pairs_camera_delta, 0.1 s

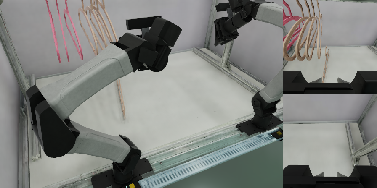R 370 -238 1034, -27 15 95, 93 -21 30, 32. L -10 -105 715, -27 -34 90, 96 -20 22, 40. Camera 629, 0 -82 -58

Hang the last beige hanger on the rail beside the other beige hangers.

R: position x=+0 y=+0 z=+0 grip=+1 | L: position x=-14 y=+20 z=+2 rotation rx=-0.4 ry=-4.6 rz=+0.4 grip=-1
